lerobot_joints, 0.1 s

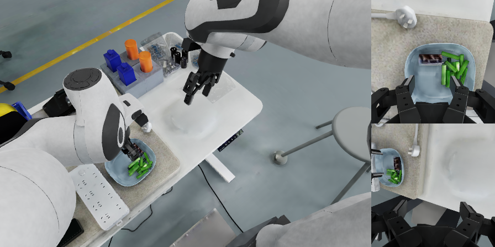R joints -12 -3 -2 -130 25 114 -83, 466 -286 201, -8 42 -91, 16 -89 -42, 85. L joints -18 13 -12 -124 1 137 7, 482 -35 119, -2 -3 -100, -99 -14 2, 57. Camera 143 0 781, 40 -30 -86, -59 -80 1
{"right_j1.pos": -12.4, "right_j2.pos": -2.5, "right_j3.pos": -2.0, "right_j4.pos": -130.1, "right_j5.pos": 24.8, "right_j6.pos": 114.1, "right_j7.pos": -82.7, "right_grip.pos": 100, "left_j1.pos": -17.5, "left_j2.pos": 12.7, "left_j3.pos": -12.3, "left_j4.pos": -124.4, "left_j5.pos": 1.0, "left_j6.pos": 136.9, "left_j7.pos": 6.6, "left_grip.pos": 67}

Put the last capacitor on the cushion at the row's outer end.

{"right_j1.pos": -12.4, "right_j2.pos": -2.5, "right_j3.pos": -2.0, "right_j4.pos": -130.1, "right_j5.pos": 24.8, "right_j6.pos": 114.1, "right_j7.pos": -82.7, "right_grip.pos": 100, "left_j1.pos": -19.4, "left_j2.pos": 15.0, "left_j3.pos": -11.8, "left_j4.pos": -122.1, "left_j5.pos": 4.2, "left_j6.pos": 136.9, "left_j7.pos": 2.4, "left_grip.pos": 67}
